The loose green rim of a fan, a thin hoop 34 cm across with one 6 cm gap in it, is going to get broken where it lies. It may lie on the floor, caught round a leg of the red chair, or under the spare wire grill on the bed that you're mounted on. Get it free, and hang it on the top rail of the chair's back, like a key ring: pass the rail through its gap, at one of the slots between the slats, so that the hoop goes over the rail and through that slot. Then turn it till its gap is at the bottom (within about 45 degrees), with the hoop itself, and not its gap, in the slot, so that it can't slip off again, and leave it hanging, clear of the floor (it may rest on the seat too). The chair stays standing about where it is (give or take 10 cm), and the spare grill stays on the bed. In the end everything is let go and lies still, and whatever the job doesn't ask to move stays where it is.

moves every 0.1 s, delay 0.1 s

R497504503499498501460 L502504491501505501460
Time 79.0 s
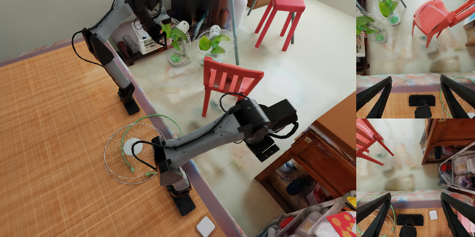C557 R564645320536590523553501415098 L474641467540588524552500415099

R495508507498496501460 L504508482503509501460
R493512510497495502460 L505512470505516502460
R492512511496494501473 L505511463508520502460
R494506506498496500482 L503504475507515500460
R493507507497496500495 L502504476507516500476
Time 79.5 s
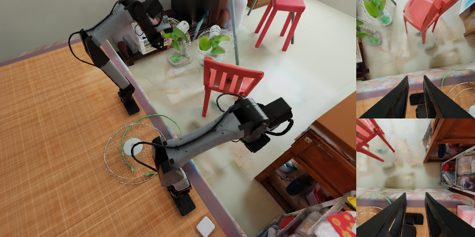C557 R562648324532592523558500418035 L475646457540590519537503407024

R491509509497494500500 L502507474507517501491
R491508508497495500500 L502507477506515502500
R490510508497494500500 L501507473507516502500
R490511510496494500500 L499507472507518502500
R486515513495492500500 L497511464507522503500
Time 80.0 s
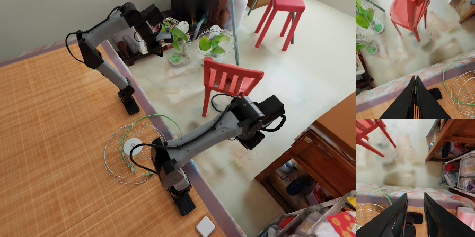C557 R558653328528594521564498423033 L476650444541590514513510401005

R486516514495491501500 L496511462507523503500
R486516513495492501500 L495511463507523503500
R486515512495492501500 L495512464507523504500
R485515513495492501500 L493512466507522504500
R485516512494492501500 L492512466507522504500
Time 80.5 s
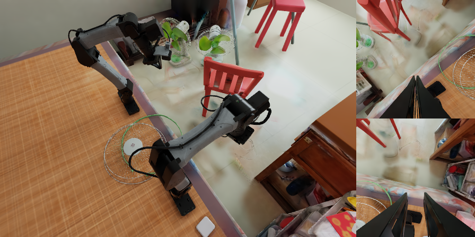C557 R552659334522596519574496432033 L475655428540591506481515403005

R485516512494492501500 L490512466507522504500
R485517512494493501500 L490512467507522503500
R485518512494493502500 L489513467507522504500
R486519512494493502500 L488513467507521504500
R486521511494493503500 L487512467507521504500
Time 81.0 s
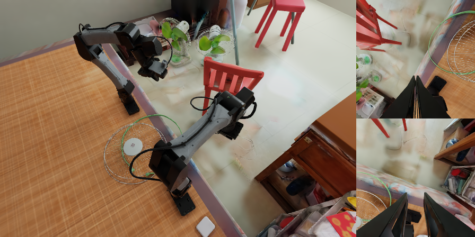C557 R546665340518597515582494443033 L471660412536593500448520417005

R485522511493493503500 L487514467507520504500
R484522512493492503500 L487515467507520505500
R484521512493492503500 L486514466507520505500
R484521511493492503500 L486513465507520505500
R484521510493493503500 L486513464507520504500
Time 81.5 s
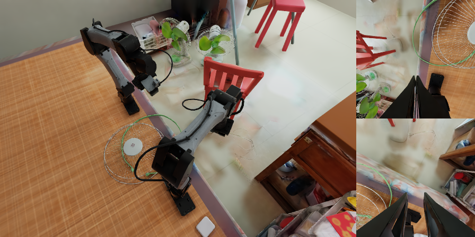C557 R539673345513599511589493455033 L465665396529596496422521441005

R489515506494496502500 L491508477505512502500
R489515505494496502500 L491508476505512502500
R487516506494495501500 L490507473505514502500
R488515504494495501500 L491506476505512502500
R487517504494495502500 L490505472504514501500
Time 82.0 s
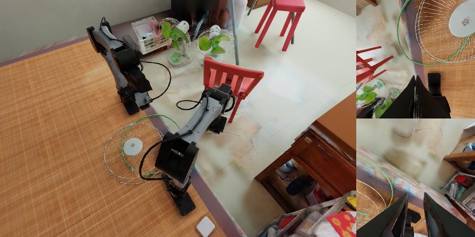C557 R534678350510599506593493464033 L460671385522598498409519462005

R487517505494495502500 L489503469504516501500
R488515504494496502500 L490501472503514500500
R487516504493495502500 L488504470503515501500
R486517504493495502500 L486505469504516502500
R487516503494495502500 L488503472503515501500
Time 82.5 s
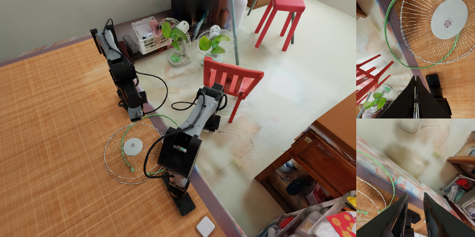C557 R530683353508600503596493472033 L455674374518598500403518482005

R486517503493495502500 L486505469503516502500
R486517503493494502500 L483507468504517502500
R487516502494495502500 L484505471503516502500
R486517502493494502500 L481508470504517503500
R485517502493494502500 L481509469504518503500
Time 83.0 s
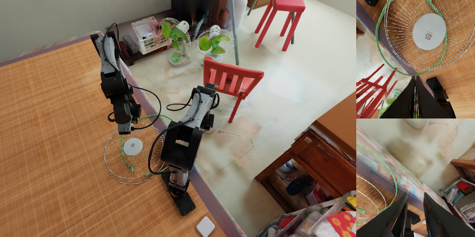C557 R524689356506600498598494481033 L448679361516599502401516505005

R485516502493494502500 L482507471504516503500
R485517502493494502500 L479509470504517503500
R484517501493494502500 L478510470505518503500
R485516500493495502500 L479508472504517503500
R484517500493494502500 L477511471504518503500
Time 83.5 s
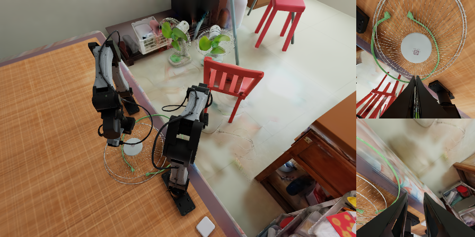C557 R519693360505600495599495489033 L442683350514599504404512526005

R484518501493494502500 L476512471505518503500
R485517500493494502500 L478511474504517503500
R484518500493494502500 L477513473505518503500
R483518500493493502500 L476515474505519504500
R485516499493494502500 L477512475505517503500
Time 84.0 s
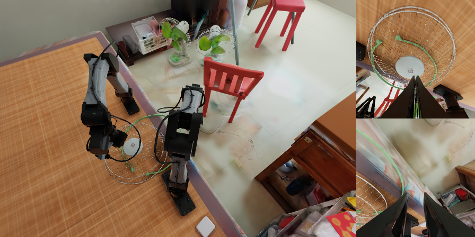C557 R514699363504600491600495498033 L434689338512599505412509546005

R485517498493494502500 L475515477505518503500
R486515498493494502500 L476514479505517503500
R486514498493494502500 L478513481505516503500
R488511497494495502500 L483510487505513503500
R490509497495496502500 L486509492505511503500
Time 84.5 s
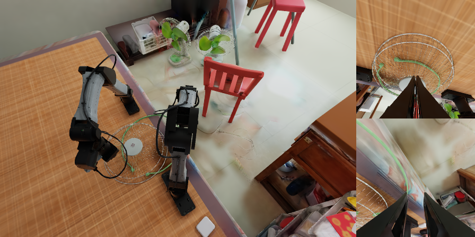C557 R509704365504599487600496505033 L425694327511599506423505564005

R491507497496496502500 L487507494505510502500
R491507497495496502500 L487507495505509502500
R491507496495496502500 L488507497505508502500
R492506496495497502500 L490507500506507502500
R492505497496497502500 L491506500506506502500
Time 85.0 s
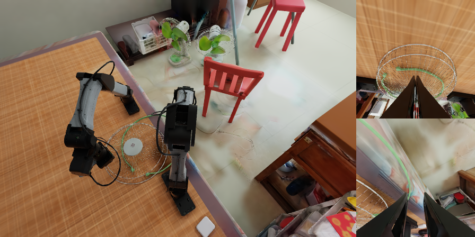C557 R507707366505599485600497509033 L421697322511599506430503572005

R493504497496497502500 L491506500505506501500
R493505497495497502500 L490506500505506501500
R493504497495497502500 L491505502505505501500
R494502497496497502500 L494504502505504501500
R495500497497498502500 L496503504505503501500
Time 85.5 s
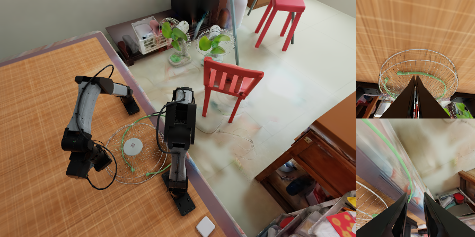C557 R506708366504599483599497510033 L419699320511599506434503575005

R496499497497498501500 L497502506505502501500
R496499497497498501500 L497502506505501501500
R496499497497498501500 L497502506505501501500
R497500496497499501500 L497502505504501501500
R498500495497499501500 L497502505503501501500
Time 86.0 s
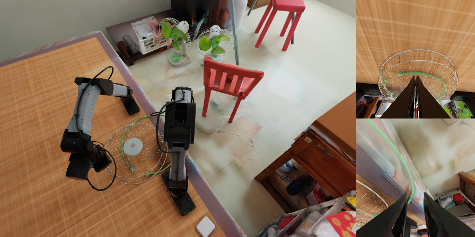C557 R505708366504599484599498512033 L419699321510599508435501576005

R499500495 L498501503
R499500497
hold
hold
hold
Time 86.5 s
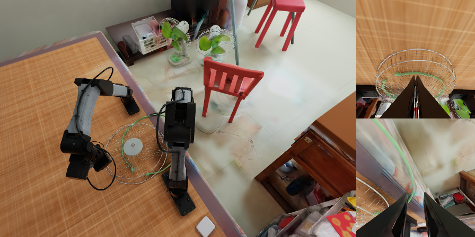C557 R505708365504598481599499512033 L418699322510599510436498576005

hold
R500503500 L500501499
R500506499 L500503499
R499508498 L500504499
R499510498 L500506499
R498513496 L500507499
R499513496 L500508500
R499514496 L500510501
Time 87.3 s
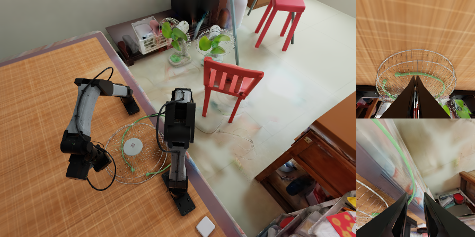C557 R504710365504598481599499513033 L418700321510599510436499576005

R499514496 L501512502
R499513496 L501511501
R499513497 L500511501
R499513497 L500511501
R500513497 L501511502
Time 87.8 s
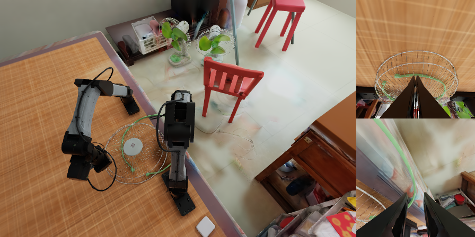C557 R504713364504598481599499513033 L418702321509599509436499576005

R500514496 L501511502
R500514497 L500511501
R500513497 L500510501
R500513497 L501511502
R501513497 L501511502
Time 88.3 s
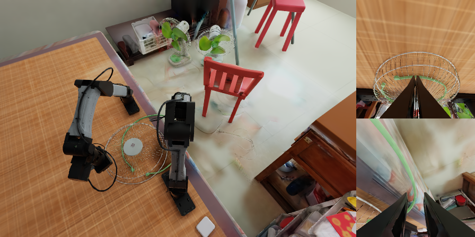C557 R504716363504598481599499513033 L418703321509599509436499576005

R501512497 L501510502
R501510497 L501509502
R501509497 L501509502
R501508497 L501510503
R501507496 L501510502
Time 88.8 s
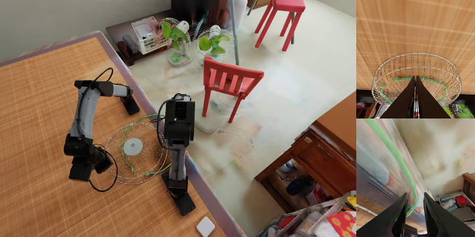C557 R504719363504598481599499513033 L418705321509599509436499576005

R501506496 L501511502
R501505496 L501511502
R500505496 L501512502
R501505496 L501511502
R501504496 L501511502
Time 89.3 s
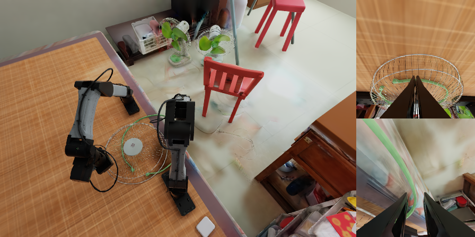C557 R504720363504598481599499513033 L418707321509599509436499576005

R501502498 L501511503
L501511503
L501511503
L500500500
R500500500
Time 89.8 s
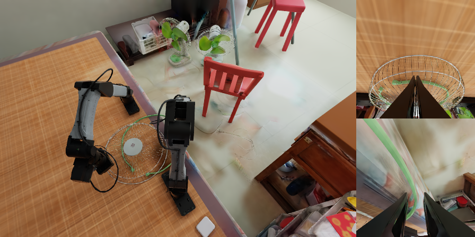C557 R504720362504598481599499513033 L418708321509599509436499576004

hold
hold
L500501502
L500502501
L500502501
L500502501
L500502501
L500502501
L500502501
L500502501
L500502501
L500502501
L500502501
L500502501
L500502501
L500502501
L500502501
L500502501
L500502501
L500502501
L500502501
L500502501
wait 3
R500500500500500500467
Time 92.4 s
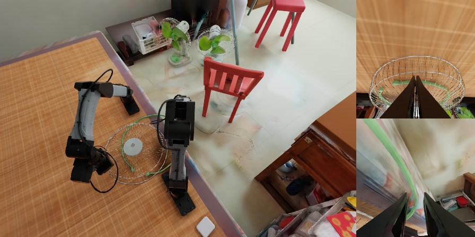C557 R504720362504598481599499513033 L418708321510599509436499577004

R500500500500500500467
R500500500500500500487
hold
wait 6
R503500500
R506500500500502500496
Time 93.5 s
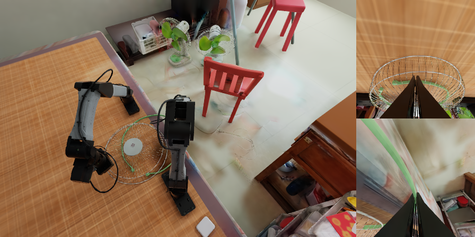C557 R504720362504598481599499512005 L418708321510599509436499577004

R514500500500506500496
R521500500500510500496
R527500499500514500496
R529500499500516499496
R529500499500518499496
R528499500501519499496
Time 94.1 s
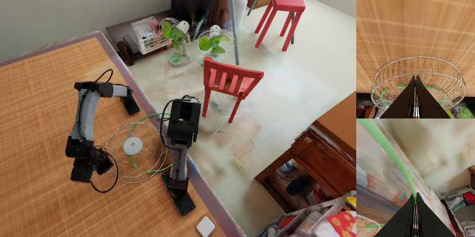C557 R511721361500598480600500498005 L418708321510599510436499577004

R527499500501519499496
R526499500501520499496
R525499501501520499496
R525499502501521499496
R525499503502521499496 L500499498
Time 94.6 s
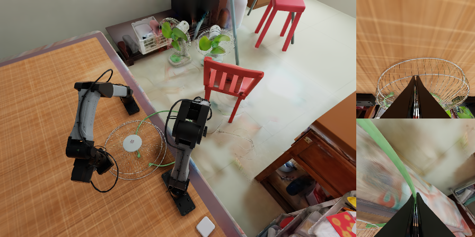C557 R521721358495598480597500475005 L418708321510599511436498577004

R525499503502521499496 L500499498
R524499505502519498496 L500498498
R524499507502518498496 L500497498
R525499509502516498496 L500497499
R527499510502516498496 L501496499
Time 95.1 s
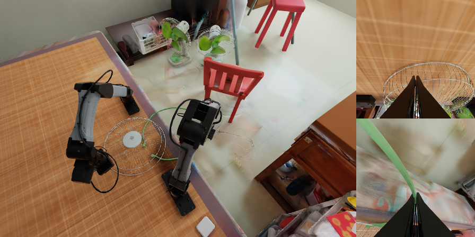C557 R529721357490598480589500455005 L418709321510599511436498577004

R529499512502514498496 L501495499
R530498513502512498496 L501495499
R530498514502509498496 L501495499
R530498514502507498496 L501496499
R530498514502504498496 L500496499
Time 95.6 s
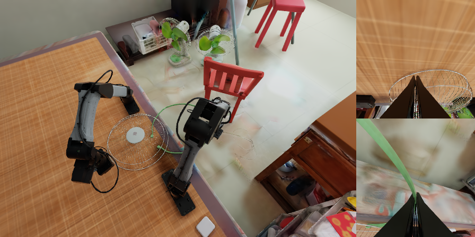C557 R538721359488598482582500443005 L418709321510599511436498577004

R530498514502503498496 L500496499
R530498515 L500496499
R530498514 L501496499
R532496516 L500496499
R534493517 L500496499
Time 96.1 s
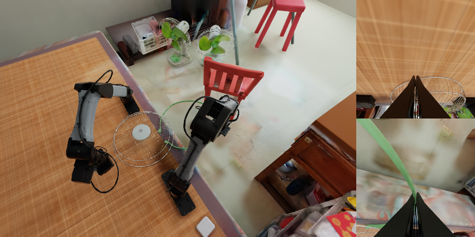C557 R548721364488598484580500440005 L418709321510599511436498577004

R532482516 L500496499
R528472513 L500496500
R518464506 L500496499
R507461500 L500496499
R497473494497499504496 L500497499
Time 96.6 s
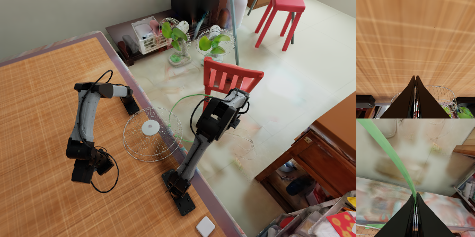C557 R560714372493599487580497439005 L418709321510599511436498577004

R493484492496499505496 L500497499
R493491493497499505496 L500498500
R494493495498499504496 L500498500
R496494497499499504496
R496494498500499504496
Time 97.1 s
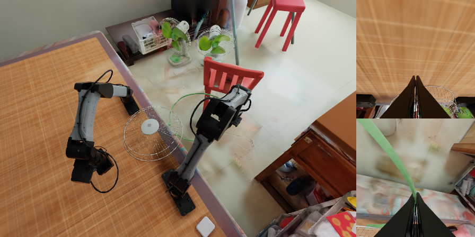C557 R560710371492598484580496440005 L418709321510599510436498577004

R497495498500499503496
R496498499
R497499500
R497500502
R498500502
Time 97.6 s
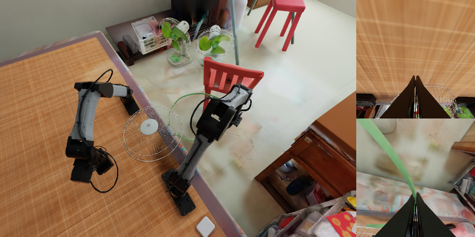C557 R560709370490598483580497440005 L418708321510599510436499577004

hold
hold
hold
hold
R501501501 L504494505499495501540
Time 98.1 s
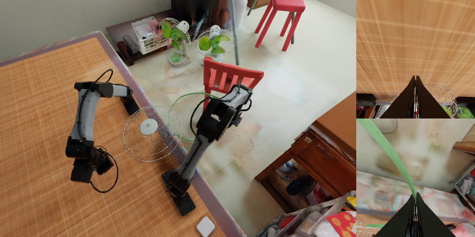C557 R559708370490598483580498441005 L418708321510599510436499577004

R501502501 L507488510499490501540
R501504501 L509480514498483502540
R501506501 L513476516497477502540
R501509501 L516477520498473502533
R500511501 L516480522499471503514
